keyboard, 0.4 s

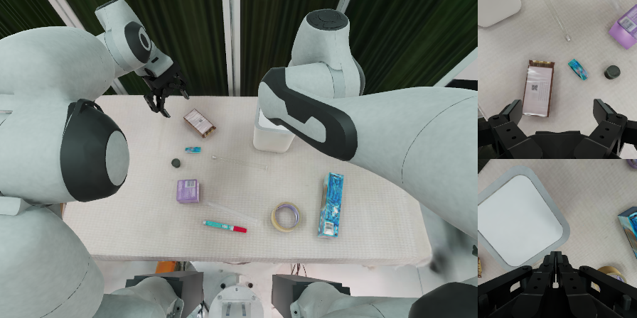R 148 631 381, 0 100 0, 73 0 -69, 1. L -204 716 488, 32 92 -25, -62 0 -79, 85. Camera 865, 0 92 38, 100 0 0

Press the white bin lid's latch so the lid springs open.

R> a16 f27 w25 q7 x1 L> d8 f42 w47 k3 e5 l2
